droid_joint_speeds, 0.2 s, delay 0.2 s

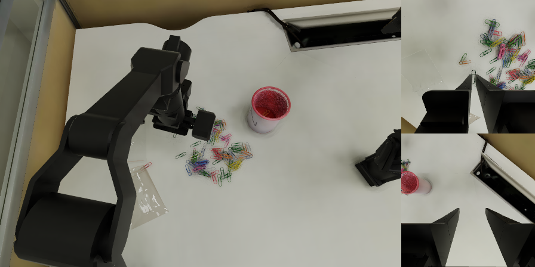R joints -31 82 81 -79 -16 -52, 255 -411 216, 30 15 -94, 37 -93 -2, 50. L joints -36 113 81 -58 0 5, 294 97 52, 1 -1 -100, -65 -76 1, 5. Camera 49 141 598, 36 -16 -92, -43 -91 0

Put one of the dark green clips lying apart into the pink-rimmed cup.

[0.00, 0.00, 0.00, 0.00, 0.00, 0.00, 0.42, -0.45, 0.10, 0.64, -0.19, 0.05, -0.18, 1.00]
